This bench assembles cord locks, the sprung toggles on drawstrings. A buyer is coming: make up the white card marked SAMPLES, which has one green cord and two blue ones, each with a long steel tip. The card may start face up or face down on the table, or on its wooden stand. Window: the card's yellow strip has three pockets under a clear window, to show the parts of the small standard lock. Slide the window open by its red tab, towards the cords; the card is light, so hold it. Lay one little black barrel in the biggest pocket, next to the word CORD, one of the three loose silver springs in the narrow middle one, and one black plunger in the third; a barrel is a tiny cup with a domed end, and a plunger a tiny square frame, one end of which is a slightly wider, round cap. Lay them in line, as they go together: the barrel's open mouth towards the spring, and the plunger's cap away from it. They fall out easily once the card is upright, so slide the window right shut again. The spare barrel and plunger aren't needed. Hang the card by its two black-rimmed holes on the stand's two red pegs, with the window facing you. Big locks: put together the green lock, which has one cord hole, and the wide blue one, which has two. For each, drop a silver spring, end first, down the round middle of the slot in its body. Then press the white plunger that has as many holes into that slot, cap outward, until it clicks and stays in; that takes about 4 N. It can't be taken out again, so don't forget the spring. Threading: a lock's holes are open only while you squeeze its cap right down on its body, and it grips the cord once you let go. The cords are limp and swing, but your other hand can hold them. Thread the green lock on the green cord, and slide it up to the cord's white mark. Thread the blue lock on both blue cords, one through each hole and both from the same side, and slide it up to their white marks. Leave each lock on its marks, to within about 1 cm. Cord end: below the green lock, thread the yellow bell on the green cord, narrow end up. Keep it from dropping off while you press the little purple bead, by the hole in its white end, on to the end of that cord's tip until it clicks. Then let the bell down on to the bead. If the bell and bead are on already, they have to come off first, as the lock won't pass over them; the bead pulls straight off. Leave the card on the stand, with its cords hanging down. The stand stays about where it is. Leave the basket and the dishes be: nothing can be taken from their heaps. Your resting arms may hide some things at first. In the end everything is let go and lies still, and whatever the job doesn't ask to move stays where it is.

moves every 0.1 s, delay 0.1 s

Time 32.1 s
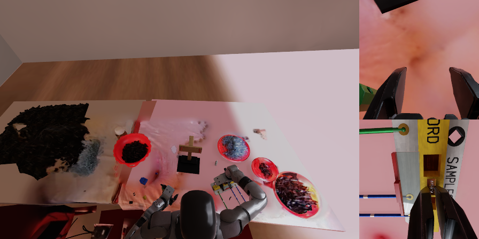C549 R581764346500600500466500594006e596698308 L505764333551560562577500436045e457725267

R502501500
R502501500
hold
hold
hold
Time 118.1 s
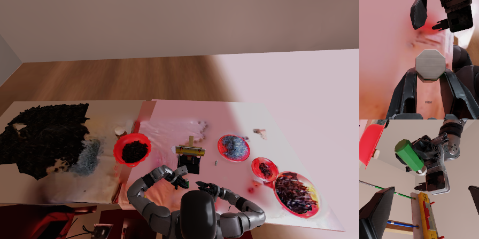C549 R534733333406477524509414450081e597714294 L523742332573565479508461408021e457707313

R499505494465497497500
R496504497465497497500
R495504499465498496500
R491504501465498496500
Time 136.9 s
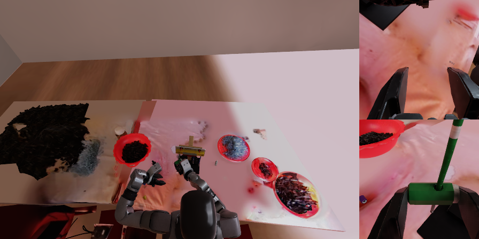C549 R506743373453534581587502550049e558732302 L489736339570571511541473413041e447709292

R505491503500514499490e486499499 Le500500500
R504497502500507499490e498499502 Le500500500
Re505498505 Le500500500
R497493500500506500490
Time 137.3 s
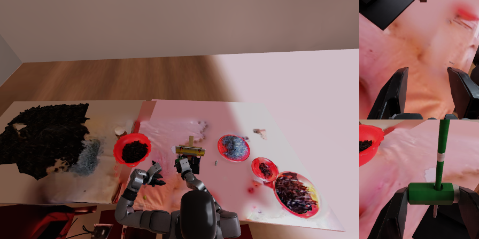C549 R508740374464534587593500538049e554732302 L489736339570571511541473413041e447709292

R497493500500506501490e493498502 Le500500500
R497494500500507500490
R499497500500503500490e498498503 Le500500500
R497496500500504500490
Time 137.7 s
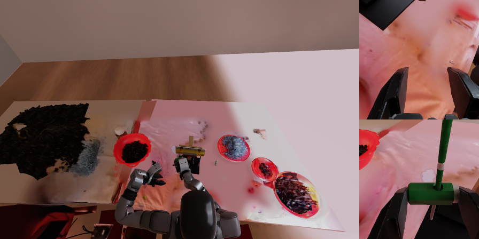C549 R508738374472533590595501530049e552732303 L489736339570571511541473413041e447709292

R498497500
R497498499
R497499499
R496499499
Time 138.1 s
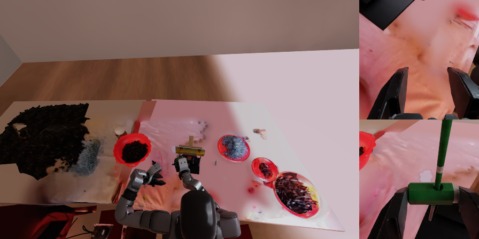C549 R508738374474534591596501527049e551731303 L489736339570571511541473413041e447709292

R496499499
R496499499
R496499499
R496499499
R497500499
R498500499
hold
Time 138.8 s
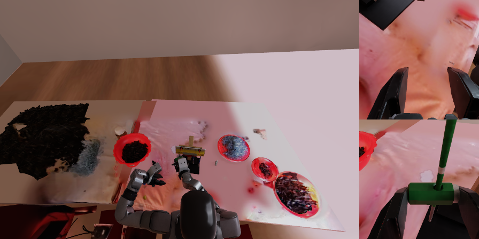C549 R507738374474534590596501528049e551731303 L489736339570571511541473413041e447709292

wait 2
R499496500
R499493500
R500488500
R501485500
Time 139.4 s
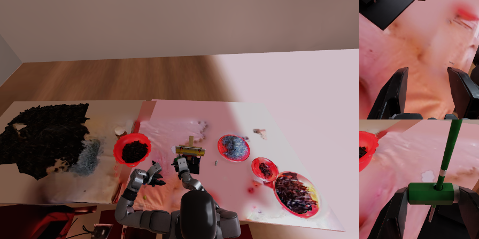C549 R507736374473534590596500528049e551731304 L489736339570571511541473413041e447709292

R501484500
R501484500
R501488500
R502491500
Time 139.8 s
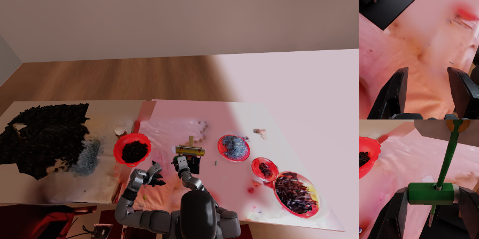C549 R507731374473534590596500528049e550730305 L489736339570571511541473413041e447709292

R502495500
R501497501
R500498501
hold
